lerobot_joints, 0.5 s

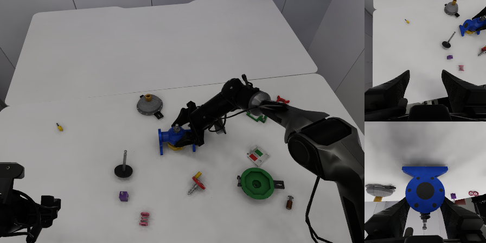R joints 19 141 -109 52 58 80, 444 10 53, -2 69 -72, -100 -3 -1, 60. L joints 11 53 -33 -13 45 26, 221 318 173, 49 -6 -87, -11 -99 0, 72. Camera 14 44 688, 60 -6 -80, -10 -99 0
{"right_j1.pos": 19.0, "right_j2.pos": 141.3, "right_j3.pos": -108.7, "right_j4.pos": 51.6, "right_j5.pos": 58.0, "right_j6.pos": 79.9, "right_grip.pos": 60, "left_j1.pos": 10.7, "left_j2.pos": 52.6, "left_j3.pos": -33.0, "left_j4.pos": -13.5, "left_j5.pos": 45.1, "left_j6.pos": 25.6, "left_grip.pos": 72}

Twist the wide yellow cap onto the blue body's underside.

{"right_j1.pos": 19.0, "right_j2.pos": 141.5, "right_j3.pos": -108.6, "right_j4.pos": 51.8, "right_j5.pos": 58.6, "right_j6.pos": 79.9, "right_grip.pos": 19, "left_j1.pos": 10.7, "left_j2.pos": 52.6, "left_j3.pos": -33.0, "left_j4.pos": -13.5, "left_j5.pos": 45.1, "left_j6.pos": 25.6, "left_grip.pos": 73}
